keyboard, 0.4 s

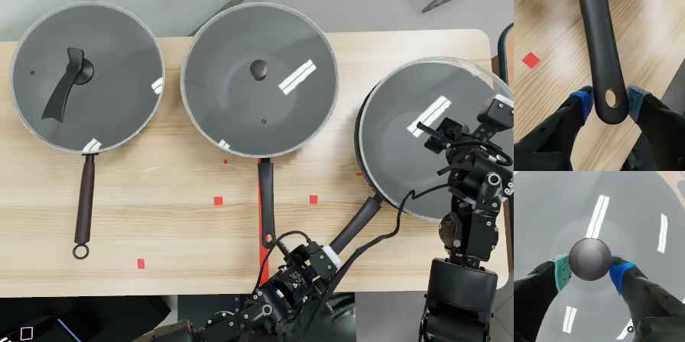R 357 684 127, 29 84 47, 86 -1 -51, 34. L 129 765 -109, 63 70 33, 60 -16 -79, 30. Camera 851, -2 100 9, 100 2 0

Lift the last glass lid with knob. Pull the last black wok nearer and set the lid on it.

R> a1 f4 w1 x34 L> a1 w2 z16
